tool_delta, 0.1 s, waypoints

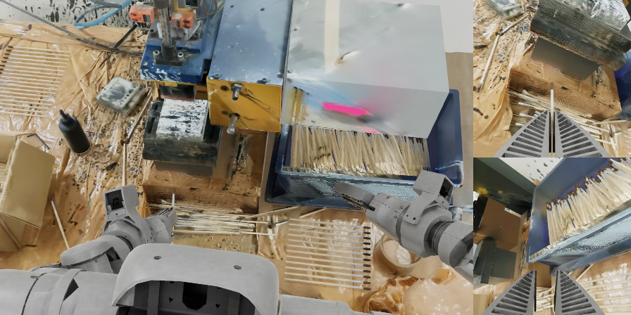R 212 976 606, -48 55 68, 67 73 -12, 26. L -135 1031 591, 24 69 68, 93 -37 6, 3. Camera 1147, 0 82 58, 100 0 0

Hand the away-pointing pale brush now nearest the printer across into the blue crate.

R465474502498500499501 L499550504486497496497
